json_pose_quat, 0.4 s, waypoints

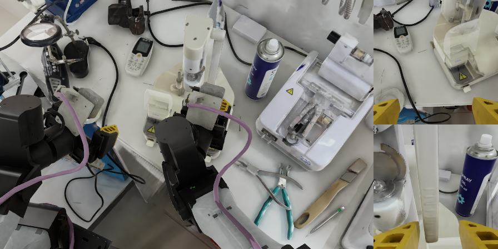R 359 39 176, 96 8 -28, 9 -99 3, 35. L 233 227 173, 79 -18 -58, -23 -97 -1, 66. Camera 46 -47 831, 35 15 -92, 41 -91 0
{"right": {"position": [0.359, 0.039, 0.176], "rotation": [0.015, -0.799, -0.048, -0.600], "gripper": 0.035}, "left": {"position": [0.233, 0.227, 0.173], "rotation": [0.048, 0.883, -0.107, 0.455], "gripper": 0.066}}

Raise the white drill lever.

{"right": {"position": [0.365, 0.047, 0.183], "rotation": [0.028, -0.797, -0.047, -0.602], "gripper": 0.036}, "left": {"position": [0.230, 0.221, 0.175], "rotation": [0.064, 0.878, -0.128, 0.456]}}
